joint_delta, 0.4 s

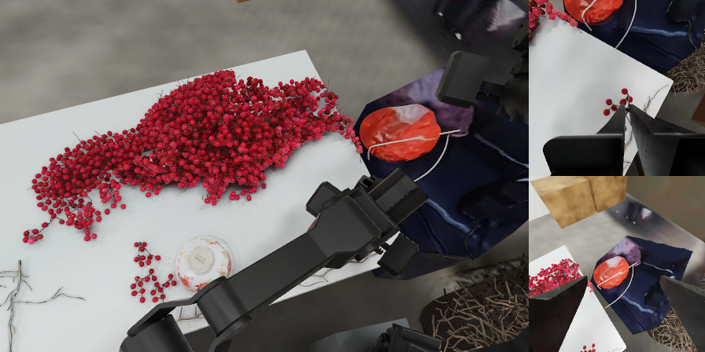R joints -30 79 97 -61 -1 1, 313 -404 345, 65 -35 -67, -49 -87 -2, 86. L joints -66 124 104 -43 -7 -13, 235 -240 95, 30 -36 -88, -78 -63 -1, 4. Camera 44 -20 742, 45 -9 -89, -19 -98 0

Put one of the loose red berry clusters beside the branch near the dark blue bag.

L486582555530511520496
